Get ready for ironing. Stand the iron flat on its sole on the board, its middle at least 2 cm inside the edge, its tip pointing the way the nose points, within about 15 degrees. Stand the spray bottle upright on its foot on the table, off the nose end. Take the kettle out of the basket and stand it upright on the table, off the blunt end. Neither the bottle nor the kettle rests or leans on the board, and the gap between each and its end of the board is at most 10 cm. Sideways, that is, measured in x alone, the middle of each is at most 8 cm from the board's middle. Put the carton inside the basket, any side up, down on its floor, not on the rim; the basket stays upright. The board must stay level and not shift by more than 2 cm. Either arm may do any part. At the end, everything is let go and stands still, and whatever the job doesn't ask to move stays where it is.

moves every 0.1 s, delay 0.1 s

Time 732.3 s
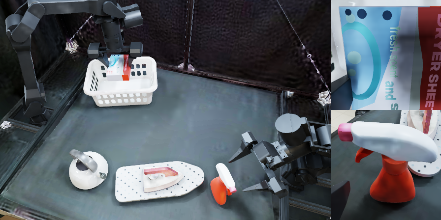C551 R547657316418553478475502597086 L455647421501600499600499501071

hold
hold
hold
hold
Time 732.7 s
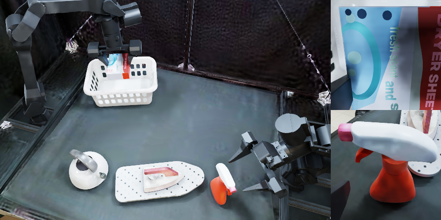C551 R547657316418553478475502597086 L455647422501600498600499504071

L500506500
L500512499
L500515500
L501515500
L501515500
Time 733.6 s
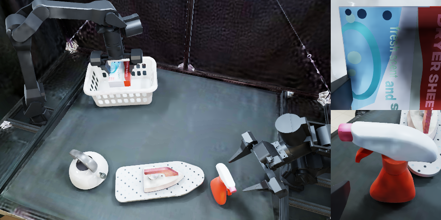C551 R547657316418553478475502597086 L455657422501600498600499504071

L500513501
L500515500
L501515500
L501516500
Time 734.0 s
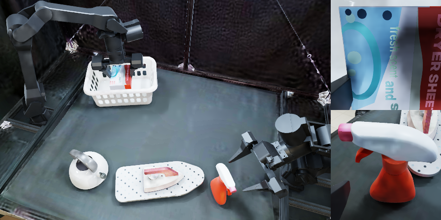C551 R547657316418553478475502597086 L455662422501600498600499504071

L500515500
L500515500
L500511500
L500510501
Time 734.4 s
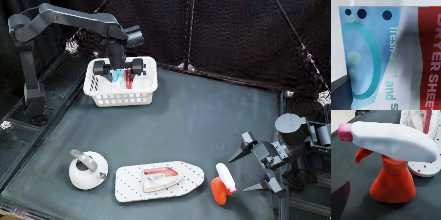C551 R547657316418553478475502597086 L455668422501600498600499504071

L499510500
L500510500
L500509500
L500509500
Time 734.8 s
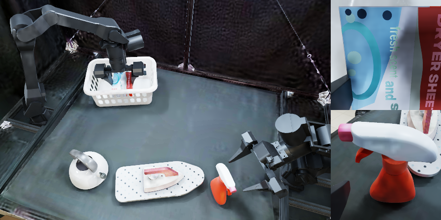C551 R547657316418553478475502597086 L455672422501600498600499504071

L499508500
L500506500
L500506500
L500506501
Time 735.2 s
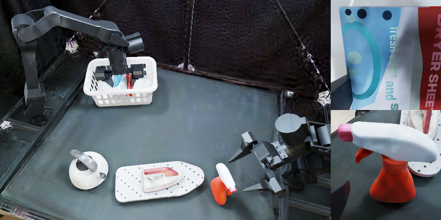C551 R547657316418553478475502597086 L455675422501600498600499504071

L500505500
L499505500
L500505500
L500505500
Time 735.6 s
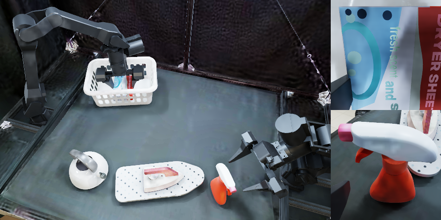C551 R547657316418553478475502597086 L455677422501600498600499504071

L500505500
L499505500
L500505500
L500505501
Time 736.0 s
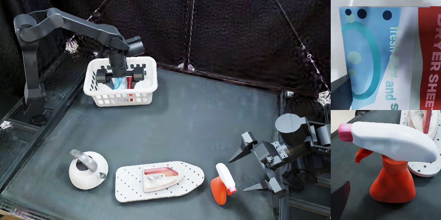C551 R547657316418553478475502597086 L455678422501600498600499504071

L500505500
L500504500
L499502500
hold
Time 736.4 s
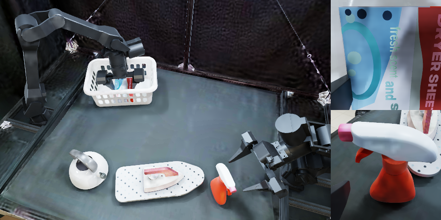C551 R547657316418553478475502597086 L455680422501600498600499504071

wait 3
L499501500500500500516
L500501500501500500516
L500500500500500500510
hold
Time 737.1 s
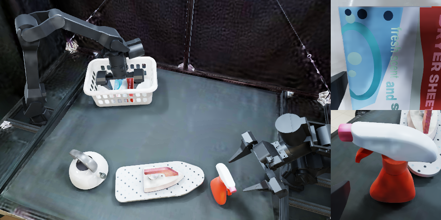C551 R547657316418553478475502597086 L455680422501600498600499504088

hold
hold
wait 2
L500490501
L500481502
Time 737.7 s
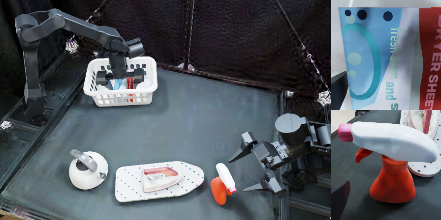C551 R547657316418553478475502597086 L455680422501600498600499504086

L500467502
L498459501
L499453500
L499452500
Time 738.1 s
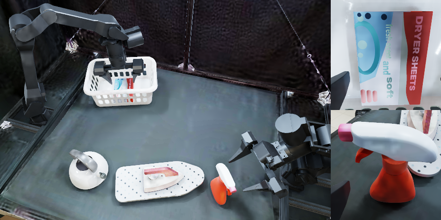C551 R547657316418553478475502597086 L455669423501600498600499505086

L499452500
L499453500
L499472499
L499490499
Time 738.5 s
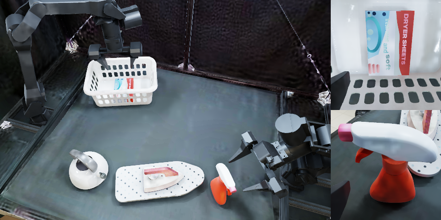C551 R547657316418553478475502597086 L455650423501600498600499505086

hold
hold
hold
hold
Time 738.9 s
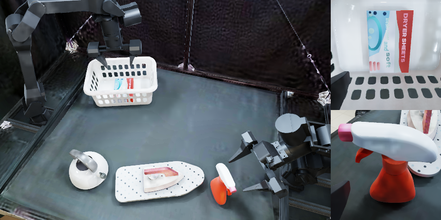C551 R547657316418553478475502597086 L455647423501600498600499505086

hold
hold
hold
hold
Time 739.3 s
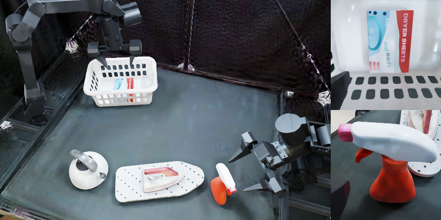C551 R547657316418553478475502597086 L455647423501600498600499505086

hold
hold
hold
hold
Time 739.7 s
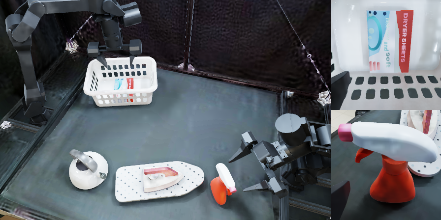C551 R547657316418553478475502597086 L455647423501600498600499505086

hold
hold
hold
hold
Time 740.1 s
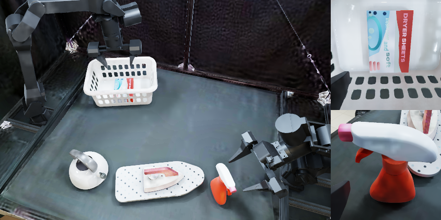C551 R547657316418553478475502597086 L455647423501600498600499505086

done
